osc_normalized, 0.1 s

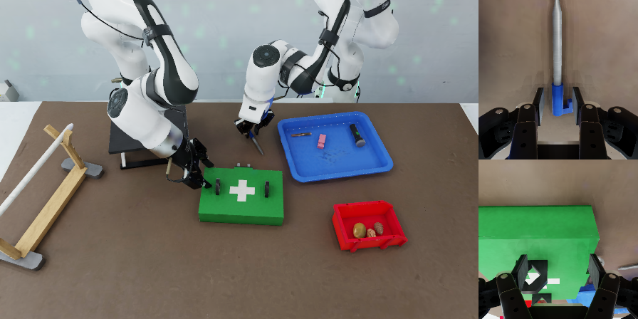R 516 -99 73, 2 53 -85, -100 6 2, 69. L 304 34 21, -12 -7 -99, 40 -92 2, 34. Camera 1034 -25 847, -60 1 -80, 1 100 1

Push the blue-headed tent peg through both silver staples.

[-0.002, 0.000, -0.016, 0.000, 0.000, 0.000, -0.60, -0.001, 0.000, -0.009, 0.000, 0.000, 0.000, 0.22]
